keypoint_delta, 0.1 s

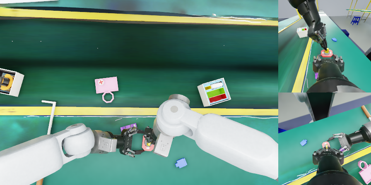R 91 817 -87, -14 94 -31, -93 -1 37, 7. L 74 852 -88, 76 64 -8, -11 1 -99, 68. Camera 868, 6 99 13, 100 -6 0

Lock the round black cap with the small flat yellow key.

R506501494482500507498500507 L499501486511500561491500480
